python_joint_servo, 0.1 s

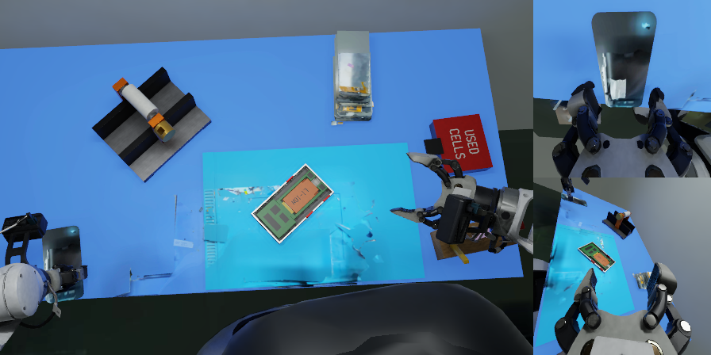R joints -34 4 1 -114 -63 -10 -36, 347 -229 200, 50 84 -22, 82 -37 45, 92. L joints 31 -11 -1 -105 0 23 -41, 324 408 17, 18 0 -98, -2 -100 0, 85. Camera 191 26 1005, 25 -5 -97, -19 -98 0
right.servo_j([-0.587, 0.071, 0.022, -1.990, -1.097, -0.180, -0.624])
right.gripper.move(0.092)
left.servo_j([0.533, -0.192, -0.015, -1.832, -0.005, 0.400, -0.718])
left.gripper.move(0.085)

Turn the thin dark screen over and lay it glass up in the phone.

left.servo_j([0.539, -0.201, -0.011, -1.823, -0.005, 0.399, -0.711])
left.gripper.move(0.084)
